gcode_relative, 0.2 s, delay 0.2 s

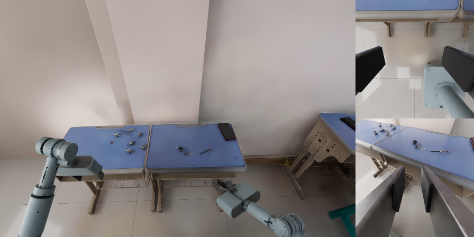R 470 -176 116, 74 45 -51, 51 -86 -2, 23. L 458 387 198, 24 1 -97, 3 -100 0, 88. Base. Camera 72 1 872, 75 1 -66, 0 -100 -1

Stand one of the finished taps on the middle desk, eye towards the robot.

T1 G91 G1 X0.0 Y0.0 Z0.0 A0.0 B0.0 C0.0 S22.1
M100 (base) 9.7 -1.7 0.0
